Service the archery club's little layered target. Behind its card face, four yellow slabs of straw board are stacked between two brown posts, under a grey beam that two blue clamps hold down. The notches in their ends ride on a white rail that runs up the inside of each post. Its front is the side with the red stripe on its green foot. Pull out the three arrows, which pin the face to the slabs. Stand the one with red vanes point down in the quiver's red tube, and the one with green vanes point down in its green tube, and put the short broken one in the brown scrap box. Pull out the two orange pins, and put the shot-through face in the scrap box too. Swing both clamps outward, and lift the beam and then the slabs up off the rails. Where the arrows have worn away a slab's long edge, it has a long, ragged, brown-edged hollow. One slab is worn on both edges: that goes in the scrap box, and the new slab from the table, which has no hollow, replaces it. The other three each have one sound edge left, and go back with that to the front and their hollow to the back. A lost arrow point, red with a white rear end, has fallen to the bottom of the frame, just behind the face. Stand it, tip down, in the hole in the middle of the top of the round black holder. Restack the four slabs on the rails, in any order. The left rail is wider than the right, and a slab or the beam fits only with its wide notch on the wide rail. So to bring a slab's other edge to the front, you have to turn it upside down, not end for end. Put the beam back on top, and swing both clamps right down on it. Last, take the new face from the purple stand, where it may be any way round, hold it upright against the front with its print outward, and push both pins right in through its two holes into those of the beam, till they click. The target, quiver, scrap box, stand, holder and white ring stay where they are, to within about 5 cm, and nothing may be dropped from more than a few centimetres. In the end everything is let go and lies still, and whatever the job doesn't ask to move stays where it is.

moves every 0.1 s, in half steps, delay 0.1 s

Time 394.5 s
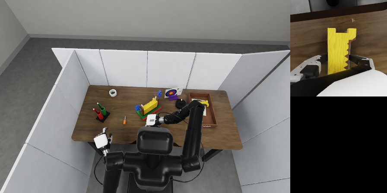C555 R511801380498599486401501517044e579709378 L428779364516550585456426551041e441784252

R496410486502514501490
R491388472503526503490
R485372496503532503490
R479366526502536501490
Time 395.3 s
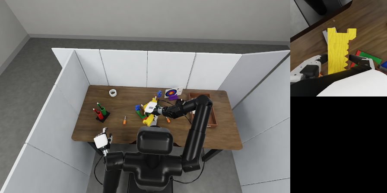C555 R507765391494599486416503554044e581684370 L428779364516550585456426551041e441784252

R481442639507532501490e447470499
R480458640506532502490e436486510
R484494626506530499490
R491522613504530498490
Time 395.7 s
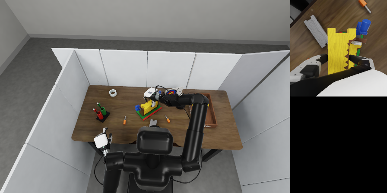C555 R504755417490599490431500572044e573680370 L428779364516550585456426551041e441784252

R494536565501518498490
R498540524498508499490
R499536504e473504504
R497532500e470498502
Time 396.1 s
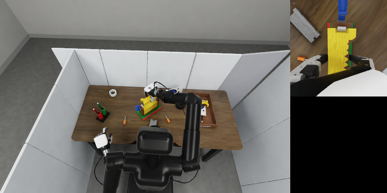C555 R504761428489599491439501579044e567685374 L428779364516550585456426551041e441784252

R499516502
R497498503
R495490503
R495492503
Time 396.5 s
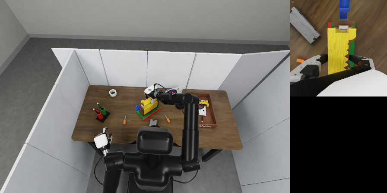C555 R505766427491599490439502580044e564686374 L428779364516550585456426551041e441784252

R495492503
R496492502
R496494502
R497496500
hold
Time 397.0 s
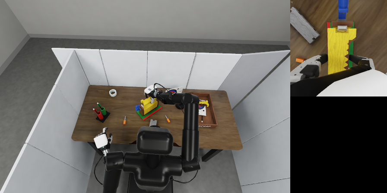C555 R504765428490599491439501580044e563685374 L428779364516550585456426551041e441784252

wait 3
R498506499
R496512499
R497514497
R500518497e480498499
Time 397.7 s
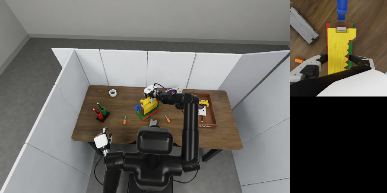C555 R503765428490599492439500579044e563685374 L428779364516550585456426551041e441784252

R503520500e477496500
R506520499
R503512503
R502514501
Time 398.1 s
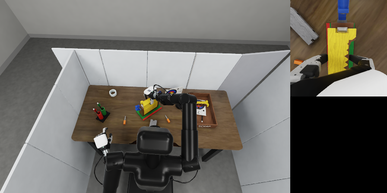C555 R503768427490599491439501579044e560686375 L428779364516550585456426551041e441784252

R502514501
R503518500e484502500
R504520501e483504502
R506520499
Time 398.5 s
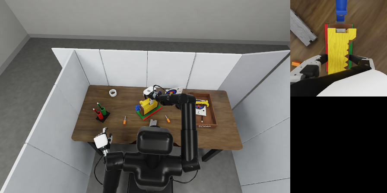C555 R502770428489599492439500579044e558686375 L428779364516550585456426551041e441784252

R506518499
R503520500
R503518500
R504518501
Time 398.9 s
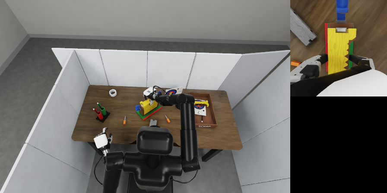C555 R503771428490599492439500579044e557687375 L428779364516550585456426551041e441784252

R504520501
R504518501
R503520500
R503522500
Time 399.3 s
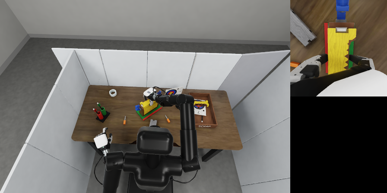C555 R503773428489599492439500579044e557689376 L428779364516550585456426551041e441784252

R504522501
R504522501
R504522501
R506520499
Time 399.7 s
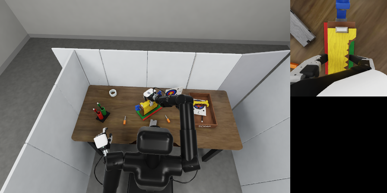C555 R503776428489599492439500579044e556691376 L428779364516550585456426551041e441784252

R506520499
R504522501
R504520501
R500500500
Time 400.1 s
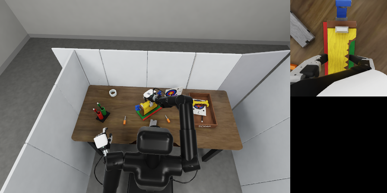C555 R503779428489599492439500579044e556692377 L428779364516550585456426551041e441784252

R500500500
R501504498
R501504498
R505506497
R507508495
R508508496
R510510498
R508516496
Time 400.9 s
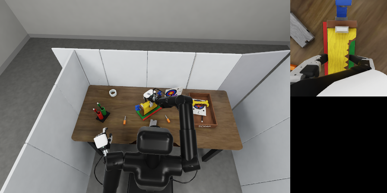C555 R503779428489599492439500579044e556693377 L428779364516550585456426551041e441784252

R507520498
R506516499
R507514498
R505512497
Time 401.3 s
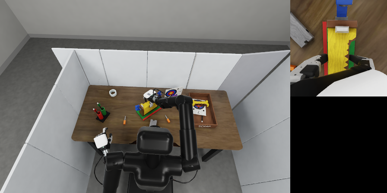C555 R503780428489599493439499579044e556693377 L428779364516550585456426551041e441784252

R507512498
R507510498
R507512495
R505508497
R504504498
R503504500
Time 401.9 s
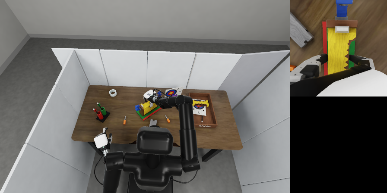C555 R503780428489599493439499579044e556694378 L428779364516550585456426551041e441784252

hold
R503502500499500502527
R502500501499500502527
R500500500499500502522
R498498499500498500507
hold
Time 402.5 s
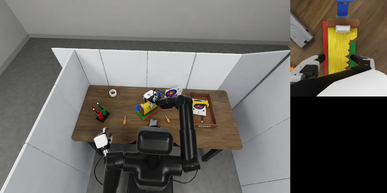C555 R503781427489599492439499579057e556695378 L428779364516550585456426551041e441784252

hold
hold
R500452500
R500406500
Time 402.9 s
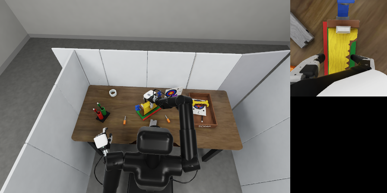C555 R503781427490599491439501579058e557693377 L428779364516550585456426551041e441784252

R500382472494482501500
R502384437487464500500
R510438398486456499509
R518482379489456501509
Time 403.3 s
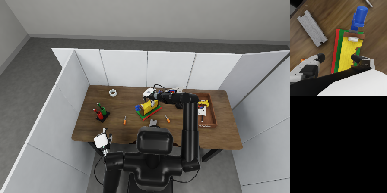C555 R504764418493598483426507567060e562681372 L428779364516550585456426551041e441784252

R521528368490460502510e565504493
R524558371493462505508e563530507
R520584385498466509509
R520602395499466507508
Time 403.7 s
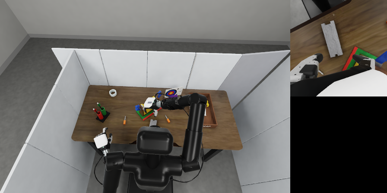C555 R507771392498598480408506538069e572682371 L428779364516550585456426551041e441784252

R521624429505470507506
R517636460509472508500e528636538
R509608476503484505500e527616527
R503570490
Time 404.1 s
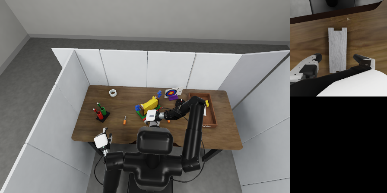C555 R511791382498599486402501520072e576696376 L428779364516550585456426551041e441784252

R497540500
R494532501
R496518499e509528502
R496508499e510518500
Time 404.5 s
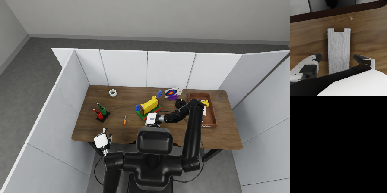C555 R511799382498599485402501519072e577706378 L428779364516550585456426551041e441784252

R496500502
hold
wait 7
R500514500
R500528500
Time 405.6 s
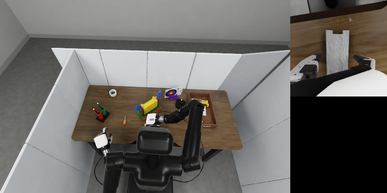C555 R510800381497599485402500519072e578709378 L428779364516550585456426551041e441784252

R500536497
R499536494
R497524495e508532499
R497512495e513522497
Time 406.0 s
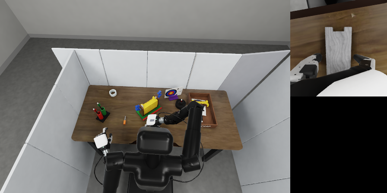C555 R511805382498599486402501520072e578713379 L428779364516550585456426551041e441784252

R495502496499500502460
R498500499500500500460
R498500499500500500460
R498500499500500500460
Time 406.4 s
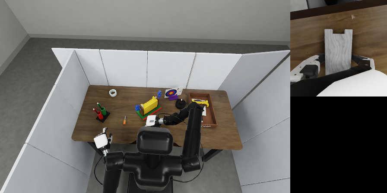C555 R511807381498599485402500519056e579716379 L428779364516550585456426551041e441784252

R498500499500500500460
hold
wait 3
R500470500
R500440500
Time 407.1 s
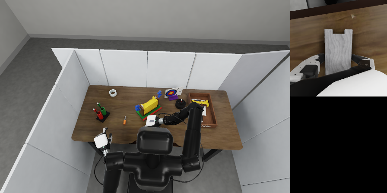C555 R511806381498599485402501520056e579714378 L428779364516550585456426551041e441784252

R495400519499514494490
R490374541502528488490
R481364572506532489490
R474364592508530491490e486400476
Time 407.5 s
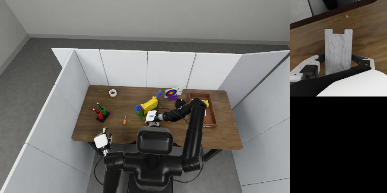C555 R511791385502598481406509534056e579701376 L428779364516550585456426551041e441784252

R472374608509530495490e481420479
R472380618508532499490
R472390624509532502490
R473398630510534503490
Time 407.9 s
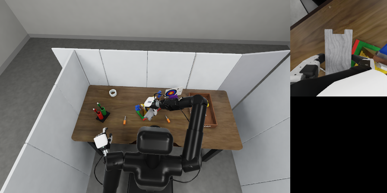C555 R508769405502598481418513556056e575687373 L428779364516550585456426551041e441784252

R471438623513542513490
R472474614515550520490
R483510566508532512490
R492534519502510504490
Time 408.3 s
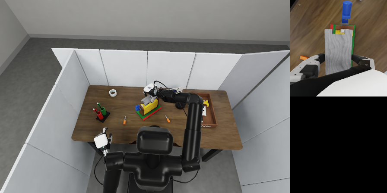C555 R504758428491599490438502578056e569686374 L428779364516550585456426551041e441784252

R493536499e478506505
R494534498e473498501
R500520500
R496500502
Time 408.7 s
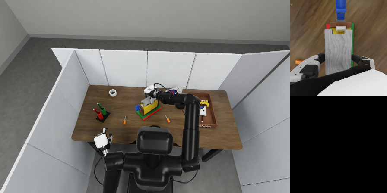C555 R504767428489599489440503580056e566690376 L428779364516550585456426551041e441784252

R493490502
R493490502
R493492502
R494494501
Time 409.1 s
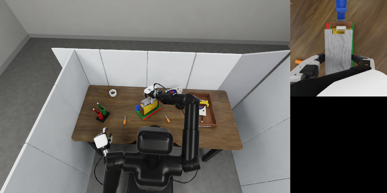C555 R504767428490599490440502580056e565689376 L428779364516550585456426551041e441784252

R497496500
hold
hold
hold
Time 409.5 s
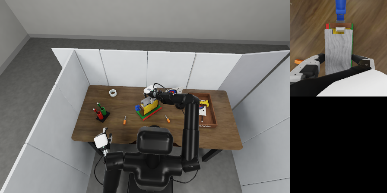C555 R503766428489599490439501580056e565689376 L428779364516550585456426551041e441784252

hold
R497506500
R494510501502500501490
R494512501
R497516500e476492498
R500520500e471490497
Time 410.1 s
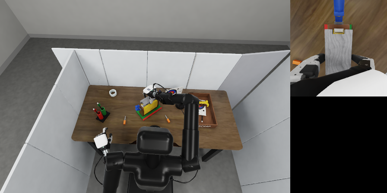C555 R501766428487599491439499579056e564689376 L428779364516550585456426551041e441784252

R506516499
R503512503
R502514501
R502514501e480496499
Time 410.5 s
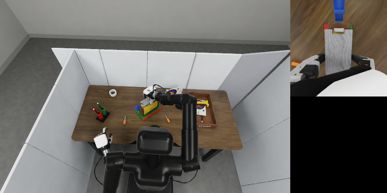C555 R502769428488599491439500579056e561689376 L428779364516550585456426551041e441784252

R502516501e476494498
R506520499
R504516498
R501518498
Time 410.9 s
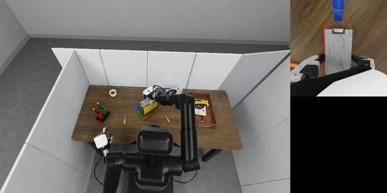C555 R501771429488599491439499579056e558689376 L428779364516550585456426551041e441784252

R501520498
R503516500
R503512500e489502501
R503508500e488498498
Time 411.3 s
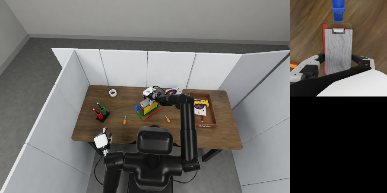C555 R501773428488599491439499579056e557689376 L428779364516550585456426551041e441784252

R503508500
R503506500
R503504500
R503504500
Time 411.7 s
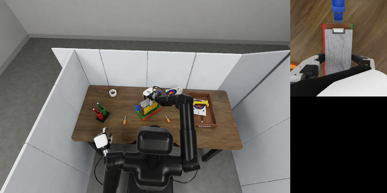C555 R501774429488599491439499579056e556690376 L428779364516550585456426551042e441784252

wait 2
R501502498500502500528 L540486543500514484496
R500500497500502500528 L580470582501528470500
R500502497500500500521 L604448607509536463483e523566621
R500500500500500500506 L607438609512536463484e542566639
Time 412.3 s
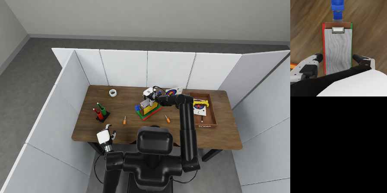C555 R502774429488599491440500580068e556689376 L437778373532549581453434558037e441789261

R500454500 L603440608510532462480
R500408500500502503500 L601440610509532463486
R516380518499508514495 L607458609509536461489e556526640
R541376538497516526495 L613476609508540458494e568516629
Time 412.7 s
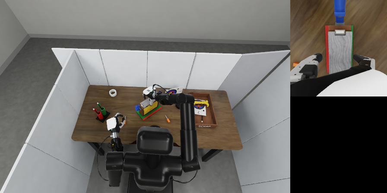C555 R501766428486598489440501580070e558684374 L457768393561533572452444567004e447798286

R574412562496522527478 L590502586505528465500
R592446571497522526479 L564520564502516481500
R601486576494520526474 L544526541500508490500
R608512579491520524482 L537526530
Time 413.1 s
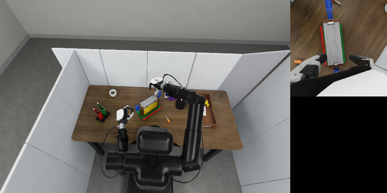C555 R513748439468594490450492586042e571682371 L473769408578518561454451574000e457800302

R607536578491522524478 L525512517
R602548574493522525484e559606519 L513502506
R581582555491524531489e555626518
R563610543487528538495
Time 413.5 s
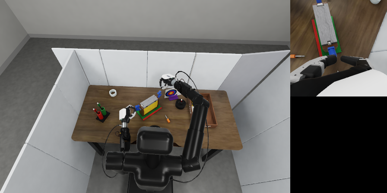C555 R531753454451587492464488592004e581696375 L476772410579517559454452575000e459800304

R524600509489520527500
R494578482492512514500
R467544471495502506500
R464522474e510514498
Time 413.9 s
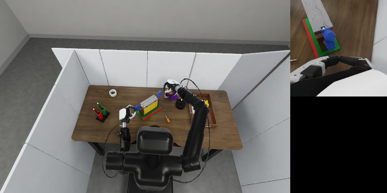C555 R536770455438578494477490597000e586712376 L476772410579517559454452575000e459800304

R480514484e510512498
R489504491 Le490500500
R501506498 Le490500500
R506504502
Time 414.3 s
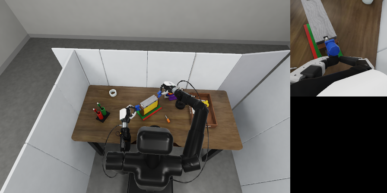C555 R530771452437577492476490596000e587713376 L477772410579516559454451574000e459800304

R504502501 L496502502
R504502501
hold
hold
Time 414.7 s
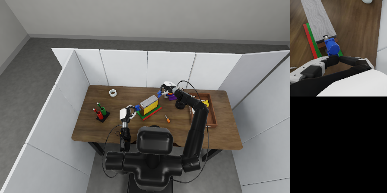C555 R530772452437577492476490597000e587713376 L477772410579517559454452575000e458800304

hold
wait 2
R492488491 L512490507
R483478483 L522480515
R475474477 L529474518
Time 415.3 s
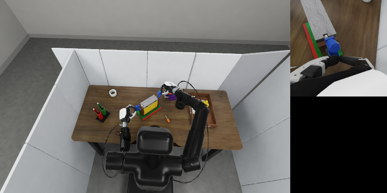C555 R531772452438578493477490597000e587713376 L477771411578517560453452574000e458800305

R466468478 L533472519
R465474477 L535478520
R463478476 L539480521
R462484474 L541488523
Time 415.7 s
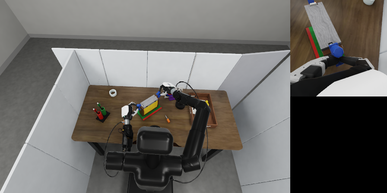C555 R526769447438578493477491597000e588708375 L482768415578518560453452574000e461799310

R460488476 L542492524
R462492477 L539498521
R464496478 L536502519
R474494484 L524504512
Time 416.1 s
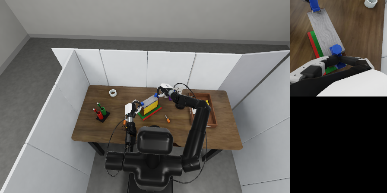C555 R522768444438578494478490597000e587706375 L488767420578517560453452574000e465798315

R482494491 L513504506
R487492497 L506502502
R488492498 L504502501
R488492498
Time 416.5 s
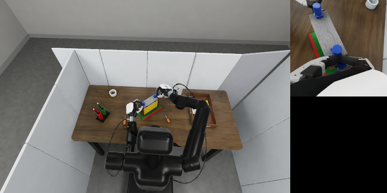C555 R521769442438578494478490597000e587706375 L490767421579517560454452575000e466797316

R488492498
R490492500
R493492499
R494494501
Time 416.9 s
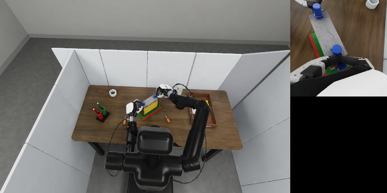C555 R520768442438578493478491597000e587706375 L490767421578517560454452574000e466797316

R497496500
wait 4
R507470508 L492470491
R516440518 L481438482
R543416532513506493514 L446452452512484517514
